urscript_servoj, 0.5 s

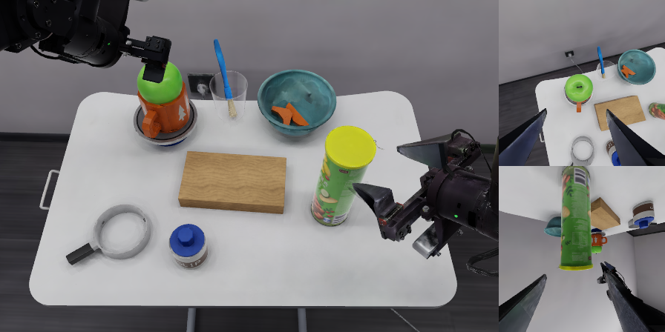R joints 4 47 23 -11 -30 159, 266 -201 220, 66 55 -51, -64 76 0, 87. L joints -19 101 86 -38 -2 0, 454 158 240, 54 -18 -82, -30 -95 1, 87. Camera -33 -27 708, 53 1 -85, 0 -100 -1
servoj([0.0735, 0.8197, 0.4056, -0.1917, -0.5260, 2.7665]) # right
rq_move(3) # right
servoj([-0.3283, 1.7643, 1.5079, -0.6563, -0.0311, -0.0052]) # left
rq_move(4) # left

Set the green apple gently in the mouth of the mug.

halt
